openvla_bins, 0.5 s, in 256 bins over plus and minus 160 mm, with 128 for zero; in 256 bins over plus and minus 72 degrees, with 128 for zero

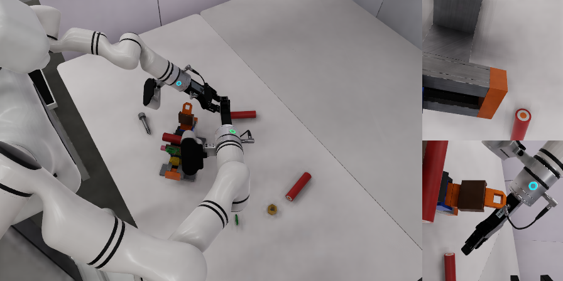R 32 -91 955, -3 -56 83, -1 -83 -56, 28. L 23 -113 1133, 71 37 60, -6 -82 58, 37. Camera 935, 0 -57 -82

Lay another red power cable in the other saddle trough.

128 128 128 128 128 128 110 138 138 146 128 129 128 150
